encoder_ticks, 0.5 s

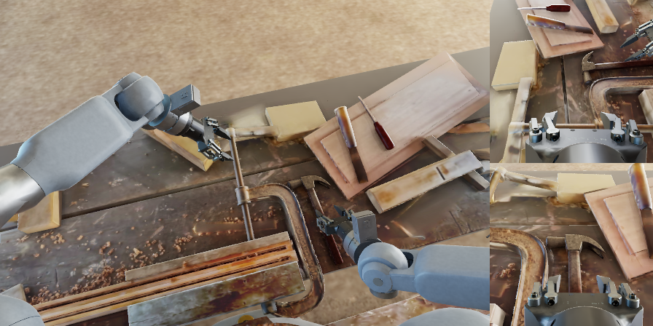R joints -30 3 -54 132 83 7 47, 357 -307 75, 70 -2 -72, -2 -100 1, 55. L joints -37 -66 79 -72 -58 21 54, 544 -69 219, -7 -59 -81, -99 12 0, 65. Camera 107 1 965, 45 -12 -88, -25 -97 0
1703,2088,1430,3550,2987,2133,2588,55,1624,1300,2945,1231,1386,2289,2665,65

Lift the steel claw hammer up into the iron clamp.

1700,2101,1426,3550,2987,2129,2600,54,1624,1300,2945,1231,1386,2289,2665,67
